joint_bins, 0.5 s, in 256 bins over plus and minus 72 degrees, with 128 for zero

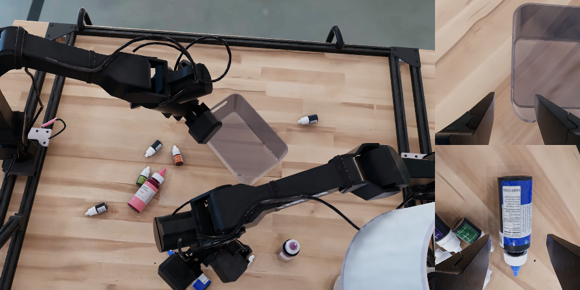R joints 20 142 126 -58 -12 -119, -216 39 72, -29 20 -94, -72 60 35, 42. L joints 9 100 67 -29 -14 -32, 109 63 113, 32 -40 -86, -72 -69 5, 31. Camera -306 -2 912, 38 2 -92, 8 -100 1

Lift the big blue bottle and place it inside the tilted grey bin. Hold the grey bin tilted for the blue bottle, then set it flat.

129 138 129 137 128 129 119 131 143 129 142 130 131 84
